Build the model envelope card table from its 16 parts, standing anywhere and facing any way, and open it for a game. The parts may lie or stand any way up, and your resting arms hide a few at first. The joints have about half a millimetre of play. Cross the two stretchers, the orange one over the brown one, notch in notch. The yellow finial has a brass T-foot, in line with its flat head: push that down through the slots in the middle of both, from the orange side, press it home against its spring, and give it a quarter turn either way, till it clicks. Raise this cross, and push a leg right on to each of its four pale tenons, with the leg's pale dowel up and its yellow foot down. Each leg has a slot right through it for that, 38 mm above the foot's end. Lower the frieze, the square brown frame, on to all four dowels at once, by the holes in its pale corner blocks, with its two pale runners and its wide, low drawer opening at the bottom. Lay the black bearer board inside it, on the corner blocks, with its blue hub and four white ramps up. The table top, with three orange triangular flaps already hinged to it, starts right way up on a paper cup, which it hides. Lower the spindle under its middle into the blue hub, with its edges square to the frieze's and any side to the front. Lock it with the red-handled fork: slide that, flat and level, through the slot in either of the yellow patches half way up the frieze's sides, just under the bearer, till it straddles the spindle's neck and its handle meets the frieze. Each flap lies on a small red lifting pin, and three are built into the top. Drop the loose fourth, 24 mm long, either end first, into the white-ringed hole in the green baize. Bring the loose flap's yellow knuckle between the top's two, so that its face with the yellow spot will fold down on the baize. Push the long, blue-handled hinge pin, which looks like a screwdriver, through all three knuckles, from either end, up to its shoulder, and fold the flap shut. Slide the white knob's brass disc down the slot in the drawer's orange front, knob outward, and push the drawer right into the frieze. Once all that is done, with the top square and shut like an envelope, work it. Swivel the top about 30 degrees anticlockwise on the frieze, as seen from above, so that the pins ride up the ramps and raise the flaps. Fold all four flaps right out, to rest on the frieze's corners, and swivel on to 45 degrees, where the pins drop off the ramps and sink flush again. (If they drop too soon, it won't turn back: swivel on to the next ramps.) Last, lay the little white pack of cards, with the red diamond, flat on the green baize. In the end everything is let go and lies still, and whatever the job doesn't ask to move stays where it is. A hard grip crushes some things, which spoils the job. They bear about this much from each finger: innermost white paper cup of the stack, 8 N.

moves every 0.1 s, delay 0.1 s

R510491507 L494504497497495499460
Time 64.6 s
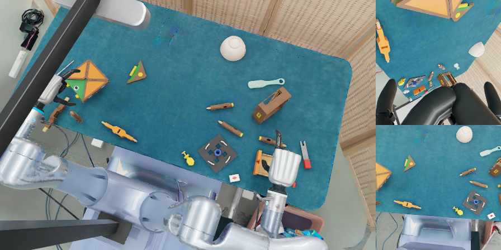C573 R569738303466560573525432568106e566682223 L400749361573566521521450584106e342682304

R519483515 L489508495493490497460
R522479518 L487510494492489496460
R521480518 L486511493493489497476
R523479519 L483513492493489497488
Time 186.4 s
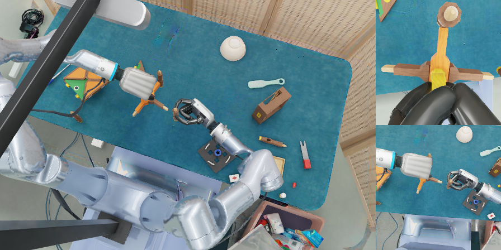C573 R490746336415450484481501598015e555706277 L465742354502600502588499452015e388649338

R493500505
R493500505
R493500505
R495500503
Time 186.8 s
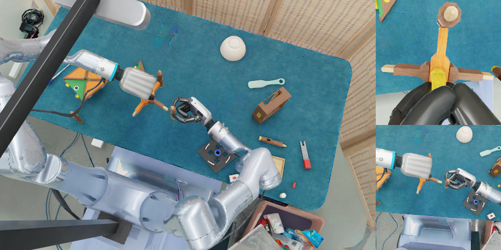C573 R488746338415450484481501598015e554706278 L465742354502600502588499452015e388649338

R497500502
hold
hold
hold
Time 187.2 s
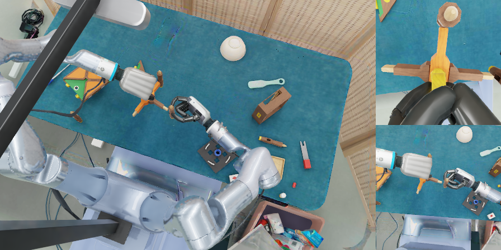C573 R487746338415451483481501598015e553706279 L465742354502600502588499452015e388649338

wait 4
R498499502499500502490
R496499505497500503490
R496499504498500502490
R498499502
hold
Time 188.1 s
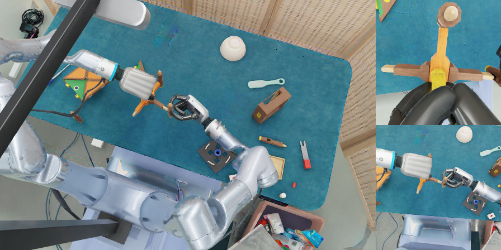C573 R486746339416448485481503598015e552706280 L465742354502600502588499452015e388649338

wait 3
R500500501
R500501501
R499501502
R497500502
R496500503
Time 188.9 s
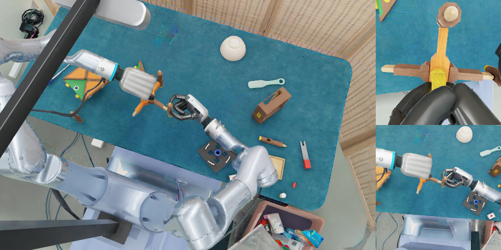C573 R485746340416448485481502598015e552707280 L465742354502600502588499452015e388649338

R495500503
R496500502
hold
hold
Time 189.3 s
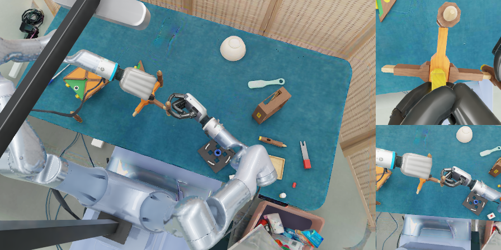C573 R484746341416448485481503598015e551707281 L465742354502600502588499452015e388649338

hold
R497500501
R495500503
R494500504
R496500503
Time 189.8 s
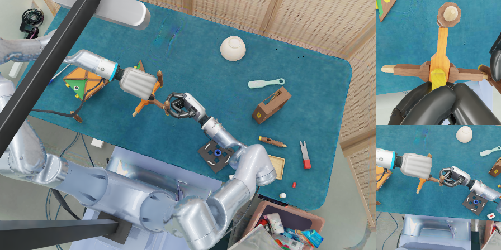C573 R482746342416448485481503598015e551707281 L465742354502600502588499452015e388649338

R496500502
R496500503
R496500502
hold
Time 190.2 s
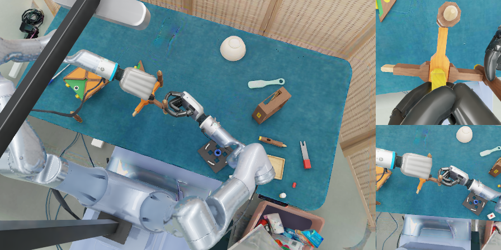C573 R481746343416448485481502598015e550707282 L465742354502600502588499452015e388649338

hold
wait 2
R500500500499500500522
R500500500499500499522
R501500500500500499516
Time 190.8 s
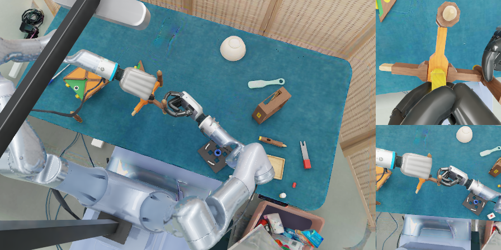C573 R480746343416448485481503598026e550707282 L465742354502600502588499452015e388649338

R502500501500500500505
hold
hold
hold
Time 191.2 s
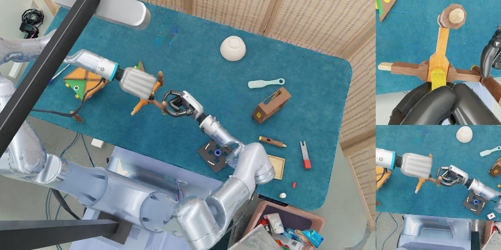C573 R481746343416448485481503598028e551706282 L465742354502600502588499452015e388649338

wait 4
R509495502500500500508
R519489504500500500508
R531489505501501495505
R536492503501502491500
R528494502500502492500
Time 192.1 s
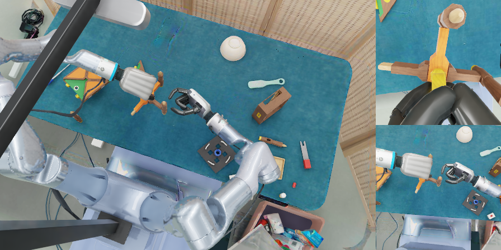C573 R491742344413452486482504598033e554700281 L465742354502600502588499452015e388649338

R528500499499502490500
R532505497499502487500
R531505498500503488500
R531507496500503488500
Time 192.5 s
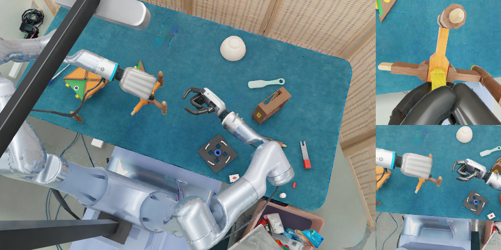C573 R502743343407466488485507599033e559691279 L465742354502600502588499452015e388649338

R534509495499503486500
R531508496499503487500
R530509495499503488500
R533511494499503487500
